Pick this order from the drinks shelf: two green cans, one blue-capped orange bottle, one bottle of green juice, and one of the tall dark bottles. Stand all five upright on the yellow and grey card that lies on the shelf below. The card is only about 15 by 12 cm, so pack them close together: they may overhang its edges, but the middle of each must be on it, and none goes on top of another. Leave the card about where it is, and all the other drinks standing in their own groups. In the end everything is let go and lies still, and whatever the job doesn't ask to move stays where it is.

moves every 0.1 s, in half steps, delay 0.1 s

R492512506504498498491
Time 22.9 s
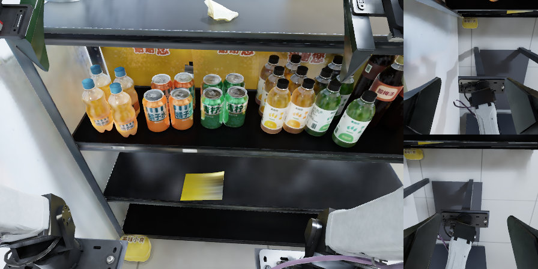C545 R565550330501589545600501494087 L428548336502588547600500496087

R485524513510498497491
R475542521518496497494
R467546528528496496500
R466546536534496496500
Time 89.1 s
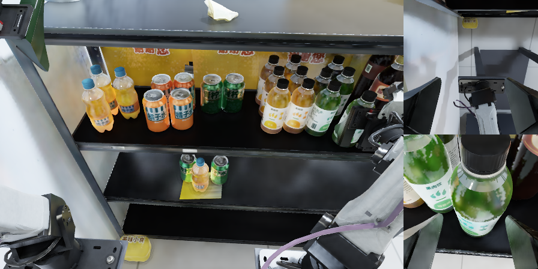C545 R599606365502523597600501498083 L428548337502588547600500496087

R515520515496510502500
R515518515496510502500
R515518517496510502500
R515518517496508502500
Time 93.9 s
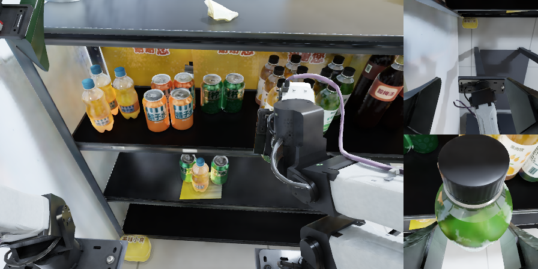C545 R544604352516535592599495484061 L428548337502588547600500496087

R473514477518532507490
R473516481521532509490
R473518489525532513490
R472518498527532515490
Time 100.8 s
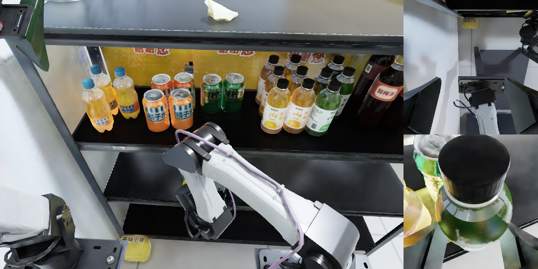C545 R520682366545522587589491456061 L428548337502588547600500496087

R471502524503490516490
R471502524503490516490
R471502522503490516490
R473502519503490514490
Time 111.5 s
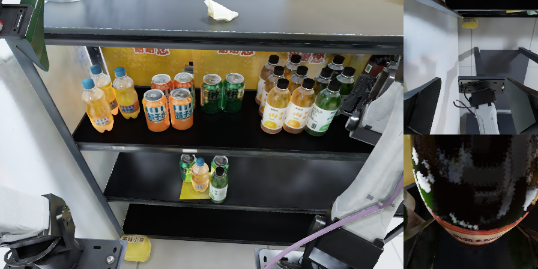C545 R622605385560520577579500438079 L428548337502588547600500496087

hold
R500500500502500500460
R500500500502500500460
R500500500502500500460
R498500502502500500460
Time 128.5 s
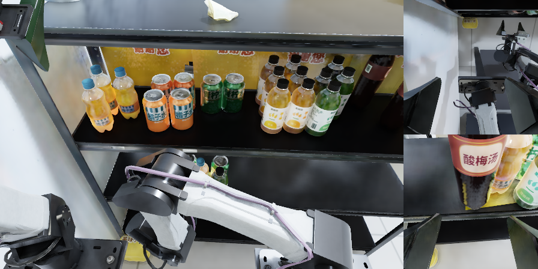C545 R482676351516518597599499484087 L428548337502588547600500496087

hold
hold
hold
hold
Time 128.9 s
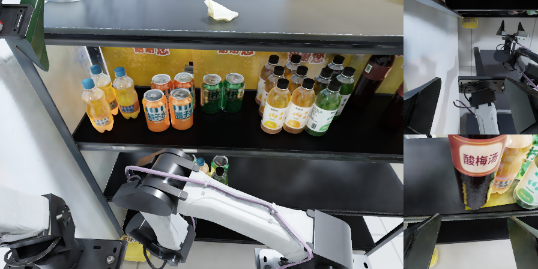C545 R482676351516518597599499484087 L428548337502588547600500496087

hold
hold
hold
hold
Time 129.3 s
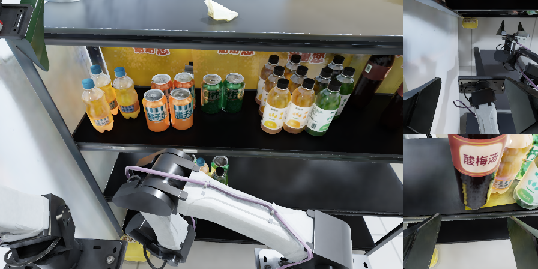C545 R482676351516518597599499484087 L428548337502588547600500496087

hold
hold
hold
hold
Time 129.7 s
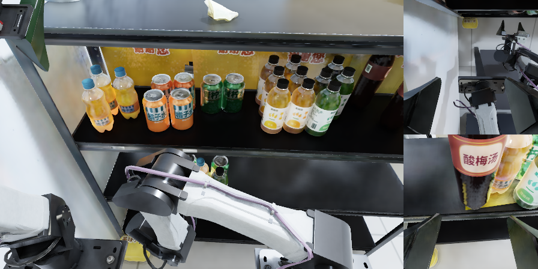C545 R482676351516518597599499484087 L428548337502588547600500496087

done
